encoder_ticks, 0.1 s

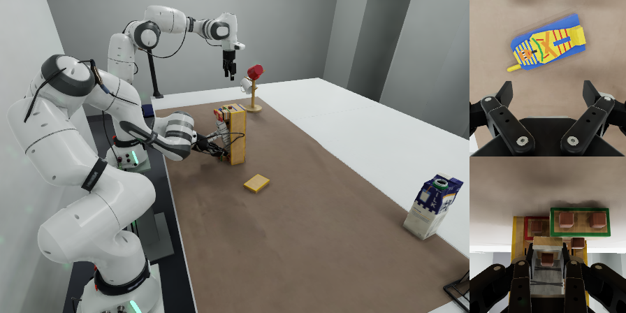R joints -55 -43 105 -131 -70 171 -48, 421 55 51, 83 7 -55, -9 100 -1, 31. L joints 7 15 5 -87 -1 102 11, 619 572 239, -1 0 -100, 7 -100 0, 87. Camera 146 -903 647, 28 80 -53, 95 -33 0
1426,1556,3246,559,1251,3999,1498,31,2129,2217,2100,1056,2033,3209,2176,87

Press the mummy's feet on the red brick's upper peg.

1462,1604,3208,538,1247,3986,1464,0,2129,2217,2100,1056,2033,3209,2176,87
